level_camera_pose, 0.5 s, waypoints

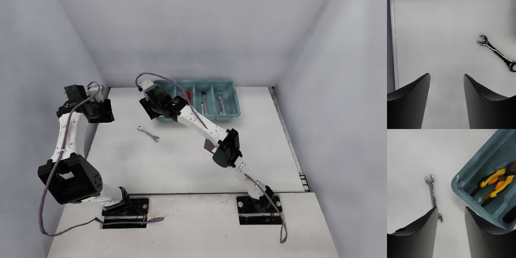R -196 657 514, -58 58 57, 70 1 71, 39. L -405 662 467, -2 77 64, 100 -2 6, 50. Camera 852, 1 85 53, 100 -1 0
R451664378442558557570501571039 L399665367498577564600498506050

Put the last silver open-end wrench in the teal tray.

R441677373437559551563501577039 L398666369497576565600500504049
